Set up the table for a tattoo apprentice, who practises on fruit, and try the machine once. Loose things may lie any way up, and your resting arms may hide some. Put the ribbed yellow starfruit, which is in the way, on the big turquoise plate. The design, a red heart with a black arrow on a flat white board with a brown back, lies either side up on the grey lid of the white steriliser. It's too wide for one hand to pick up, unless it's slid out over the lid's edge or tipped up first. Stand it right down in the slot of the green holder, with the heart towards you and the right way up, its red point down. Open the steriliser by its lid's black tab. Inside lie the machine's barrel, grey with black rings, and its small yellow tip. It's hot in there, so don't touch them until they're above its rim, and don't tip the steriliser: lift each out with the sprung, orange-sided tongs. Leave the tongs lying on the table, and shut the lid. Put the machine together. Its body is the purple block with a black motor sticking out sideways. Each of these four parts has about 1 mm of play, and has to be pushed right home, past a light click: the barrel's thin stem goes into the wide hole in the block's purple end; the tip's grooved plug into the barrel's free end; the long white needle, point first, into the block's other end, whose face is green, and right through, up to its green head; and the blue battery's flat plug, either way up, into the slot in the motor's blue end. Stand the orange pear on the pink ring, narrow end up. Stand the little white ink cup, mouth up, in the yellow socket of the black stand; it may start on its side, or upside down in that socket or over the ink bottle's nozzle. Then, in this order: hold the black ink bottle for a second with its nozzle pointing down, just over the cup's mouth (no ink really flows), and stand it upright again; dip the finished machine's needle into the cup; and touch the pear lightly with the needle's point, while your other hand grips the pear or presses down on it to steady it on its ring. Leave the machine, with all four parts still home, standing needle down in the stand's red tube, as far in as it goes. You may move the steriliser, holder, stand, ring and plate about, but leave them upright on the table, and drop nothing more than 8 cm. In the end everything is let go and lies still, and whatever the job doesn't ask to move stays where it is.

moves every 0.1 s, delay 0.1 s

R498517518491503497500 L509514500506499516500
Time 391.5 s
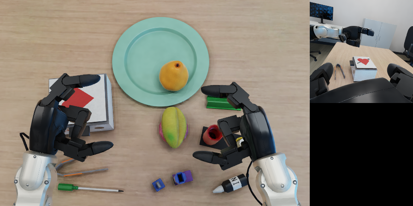C574 R515626278401503515514483597095e551637207 L475619278598494518481475595094e449636206

R497535536482505493500 L518527499513499532500
R496549548477508488500 L524537499518498543500
R497555548476510484500 L527538498519499545500
R497557547479512477500 L528539497519500546500
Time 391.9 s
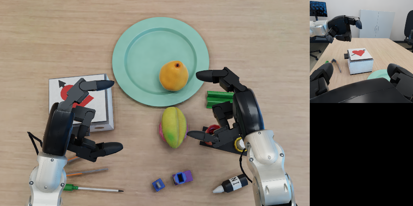C574 R514637290403514519519498598095e550637218 L481628278594525522491455589094e448635206

R497556547483513471500 L527539497519501546500
R498556547487514463500 L525538498522507544500
R499558547489515458500 L525536498523513541500
R503541529492510470500 L523533498524521538500
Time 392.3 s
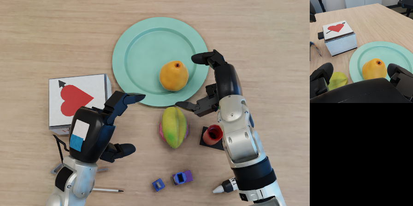C574 R512656308417549527535508593095e544633234 L490640277571563531523437574094e447635208

R507523510496505484500 L521531497523526535500
R506506501500501495500 L519530497522529533494
R502498503 L518531497521529532494
R501497503 L518531497521528532494
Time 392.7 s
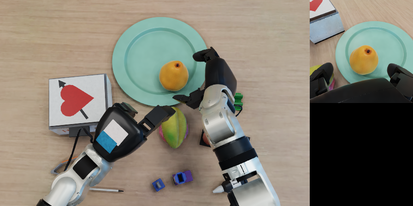C574 R514665312429565528542507590095e538629241 L498650276552578534568438539093e444633218

R501497503 L517531497522528532500
R501497503 L516531498522528533495
R500497502 L515530499522528533500
R500498502 L509520499514518522500
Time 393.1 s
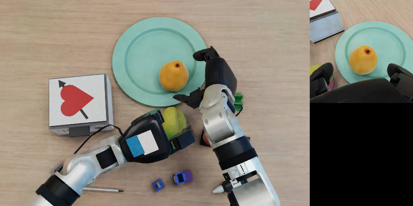C574 R514665312430565528542506591095e538629241 L505660275534584543594465494088e445630228

L503511499506508510500
L499502501
L500498503
L500497504
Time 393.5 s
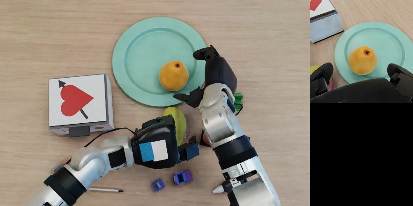C574 R514664313430565528541505591095e538629241 L507665273527585546596480480087e447630232

L500497504
L500497504
L500497503
L500498502
L500499501
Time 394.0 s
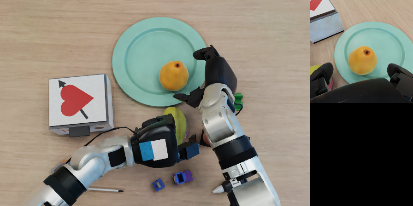C574 R514664313430566528541505591095e538629241 L507665274527584546596480480087e447629232

L501499501
hold
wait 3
R495508502 L501509505
R490516505 L503517509500499499500
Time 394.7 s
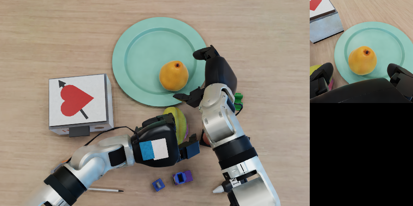C574 R514664313430566528542505591095e538628242 L507665274528584547596479481087e447630233

R488520506500501500500 L503523511
R487521504 L501524510
R491517501 L499518507
R494513499 L499513503e504495510
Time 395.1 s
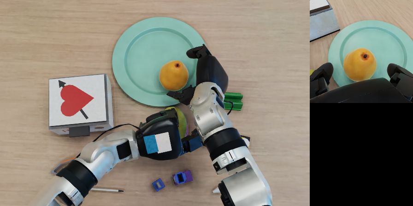C574 R510670316431566529542503591095e534625245 L509670278529583547596477482087e452630235

R496508498498501501460 L499507500500500502460e499495507
R497504498499500501460 L500504498500500501460
R498502498499500502460 L499504497499500500463
R497501499499500502472 L499502499500500500477
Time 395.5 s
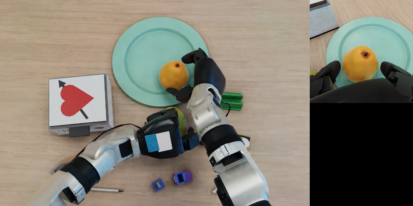C574 R510672316432567529542504591071e532623247 L509672279528583548596479482063e453629237

R497502498499500501482 L499503499499500501486
R498502498499500501482 L498503499499500501487
R498501498499500501482 L498503499499500501487
R498501498 L498503499
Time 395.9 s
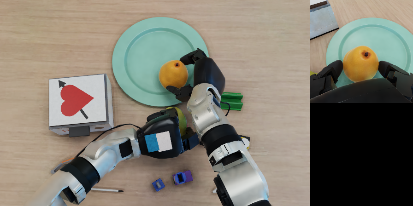C574 R510672316431566529542504591063e532623247 L509672279529583548596478482054e453629238

R499494499 L498496499
R499488499 L498489499
R500475500 L500476498
R502464502 L502466499500500499491
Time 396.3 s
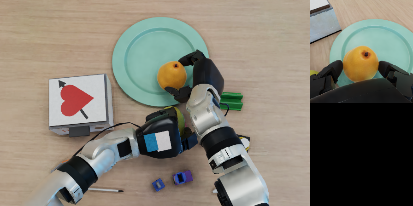C574 R509670315430565528542507590063e533624246 L508671279526584547596480482050e452628238

R502473502 L505470499501501497492
R501486501 L506482499501501496492
R503497501 L504492501501500497490
R503499501 L502495502
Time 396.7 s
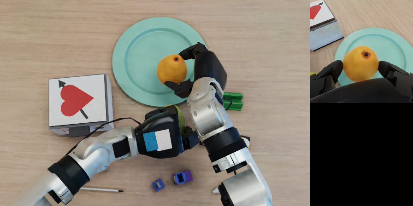C574 R508662315430565528542506590063e534626245 L508664278526584547596481482049e448627237

R503499501 L502495502
R503499502 L503494502
R502499501 L502495501
L502497501
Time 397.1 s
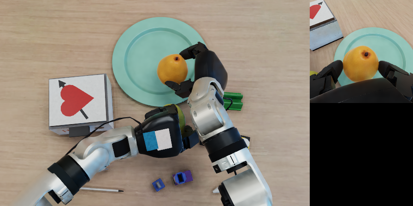C574 R509662315430565529542506590063e534626245 L508664278526584547596480482049e448627237

hold
hold
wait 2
R516498491500493498490 L490502509500492500490
R532496481500487496490 L481504517500484500490
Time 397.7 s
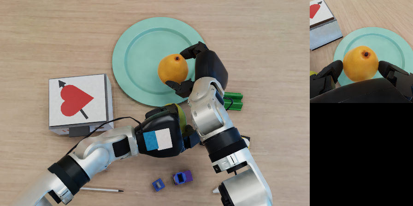C574 R510662315430566528542505591063e536626244 L508663279527584548596479483049e448627237

R533492477501482496490 L476503525500477500490
R522491476501480497490 L475501528500476500490
R515494479501479497490 L479498531500475500490
R512497480501480497490 L481497532500476500490
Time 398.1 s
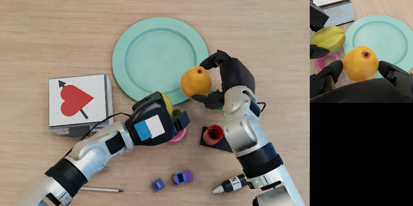C574 R521662307431571516527504596063e549630238 L502664286517583553598478504049e448628235

R507498483500480498490 L486498534500475501490
R505498485500481498490 L489499535500476501490
R502496488500481498490 L496503534500475501490
R500496489500482498490 L498507533499475502490
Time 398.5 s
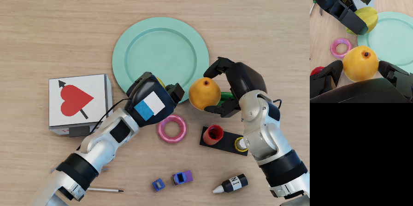C574 R525662300434575498500503600063e558628235 L499663299500584555591477535049e455629238

R499496493499489499490 L497518521500483503490
R499497498500495501490 L495528509500493503490
R500496502 L494525502501499503490
R502496503 L497517501501500503490
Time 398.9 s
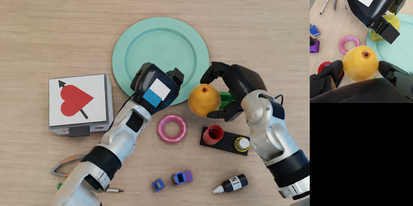C574 R524661297437577488486503599063e561627235 L499669306490584553582477552049e465629241

R503497503 L499507501501501503528
R503498503 L498506499499501503528
R502498503 L500504497499502502522
R502498502 L502501498500502502515
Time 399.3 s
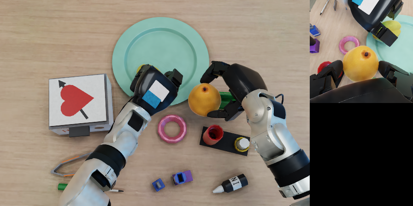C574 R524661297436576488486503599063e561627235 L499672307489584553582477552060e468628242

R501498501 L502500499500502502510
L502500499500502502508
L501500499500502502507
L501499500501502501506
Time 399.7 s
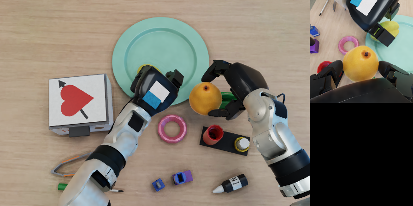C574 R524661298436576489487503599063e561627235 L499672306489584553583478552067e468628242

L501500500501501501505
L502485493500500500505
L503469487500500500505
L502452489501494496505
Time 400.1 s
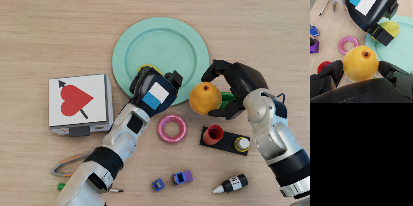C574 R524660298436576489486503599062e561627235 L498672306487584552583480552067e466629241

L500445494501488493505
L488467500495472491505
L480490504490460491505
R482502486499490497490 L475508505485452492505
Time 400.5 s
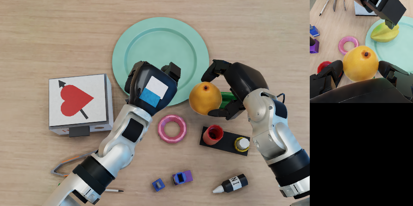C574 R524660298436576489486503599062e561627235 L496657303482587546569478569067e460631237

R464504473499479494490 L471514505483450494505
R452506464500471492490 L469512502484452497500
R449506463501469491490 L469511498485455500500
R467505475501479494490 L469501489489467507495e511485516
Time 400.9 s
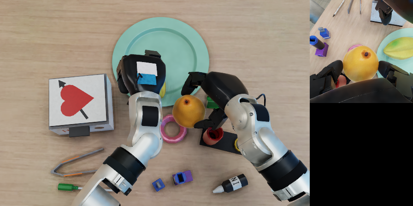C574 R512661289444579474464505593062e560627236 L488660306472595514519491598068e472629240

R484503487501489496490 L469493482492476512495e495492510
R496502496501497498490 L473482478496485516490
R498500499 L481473478498490518492
L490479487500496514494
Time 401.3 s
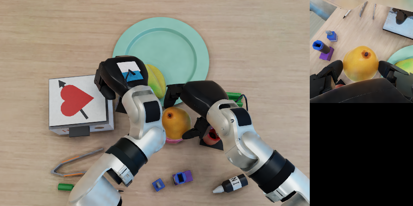C574 R506662284451581467452507587062e558627237 L476657300457590494489502599064e473626244

L498490493501499507500
L501498498
hold
hold
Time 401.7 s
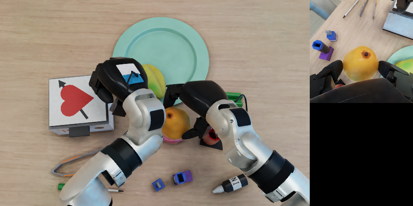C574 R506662284452581467452506587062e558627237 L475653298449586493487500599061e470626245

hold
R498508500 L498510499
R497515501 L497520499
R498522501 L496518499
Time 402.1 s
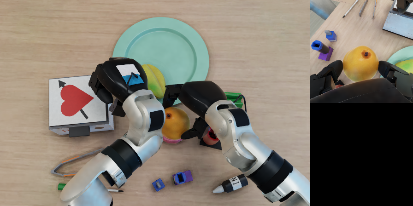C574 R505663284452581467452506587062e557627237 L475654298448585494487499599061e470626244

R501525500 L495510500
R501520499 L495503500
R502514498 L495502499e492496506
R501508498499500500523 L490501498e484496505
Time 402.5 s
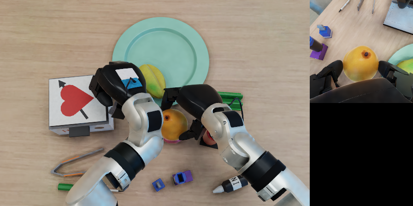C574 R504670284452581468452506587062e555629237 L474658298449586494487499599061e472627243

R501505498499500500523 L486501496
R501503498499500500517 L486502494
R501502498499500500512 L483502493
R501502498499500500509 L481503493
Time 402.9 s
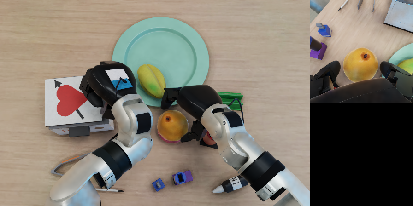C574 R505671284452581468451506587072e555629237 L468658297448586496487497599061e465626244

R501502499499500500507 L480504493
R506487503500500500506 L485504494
R511473507500500500506 L487505494497498500500e488496501
R524463504501507502505 L491505495497498500500e492496502
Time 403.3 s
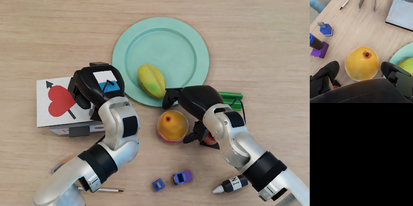C574 R506670284453582467451507587075e557628236 L463657297448585497488496599061e459626243

R535462499501515504505 L494505495497498499500
R549476489501525506505 L503491496497498499500
R557488484502531508505 L509475497498498499500
R562500483504534508486 L508478499
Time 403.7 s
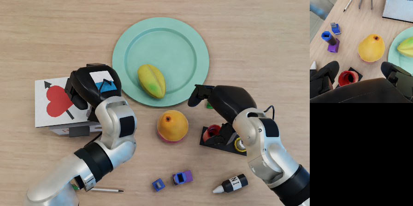C574 R521662281445580477470507595075e566627228 L463655296449586494486499599061e457624245

R564504486506534507486 L504488501
R563513488506533506466 L500498500e498493506
R562520489505532505470 L498498501e498492506
R540514495504521503480 L498499501
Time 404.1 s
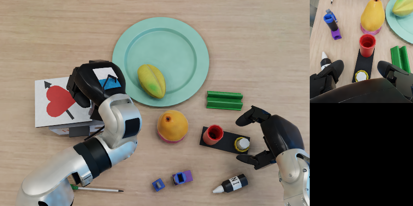C574 R544667274435576504511504599055e570627208 L465651296448585495488498599061e456622247

R520505500503510501490 L498501500
R506499502 L498499501
R503500499
R502500498
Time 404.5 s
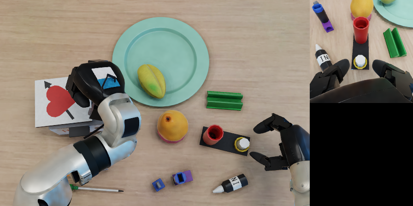C574 R551669274436575515523500597041e569627203 L464651295449586494487499599061e456621248

R502500498
hold
hold
hold
